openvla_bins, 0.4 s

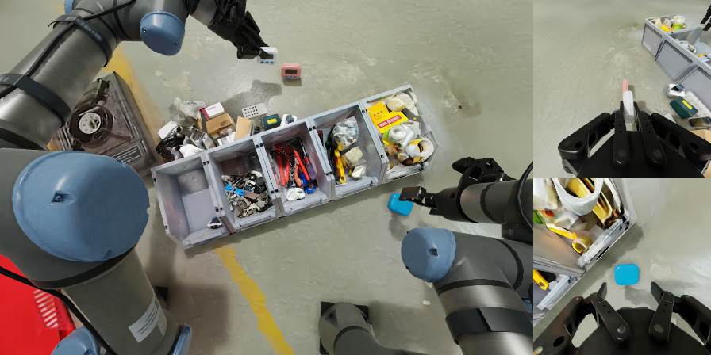R 417 75 556, 3 14 99, 90 42 -9, 84. L -6 -380 598, 73 15 67, -8 99 -14, 20. Camera 653, -4 -14 -99

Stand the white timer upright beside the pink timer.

128 128 128 128 128 128 244 129 132 153 128 128 128 0
